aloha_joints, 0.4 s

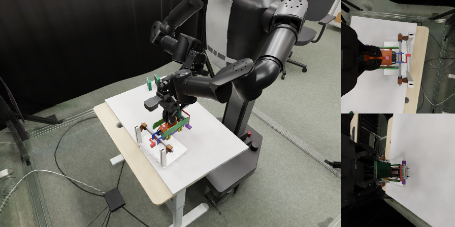R joints -36 -34 73 -130 78 -20 93, 317 -10 227, 50 9 -86, -16 99 1, 61. L joints -78 24 -108 -97 159 -1 68, 373 11 152, 3 0 -100, 16 -99 0, 8. Camera 788 645 964, -40 -59 -70, -83 56 0
[-1.357, 0.420, -1.892, -1.691, 2.775, -0.012, 1.180, 0.09, -0.624, -0.591, 1.273, -2.272, 1.354, -0.353, 1.628, 0.66]

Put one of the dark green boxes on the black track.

[-1.357, 0.420, -1.892, -1.691, 2.775, -0.012, 1.180, 0.00, -0.647, -0.549, 1.300, -2.241, 1.355, -0.337, 1.640, 0.22]
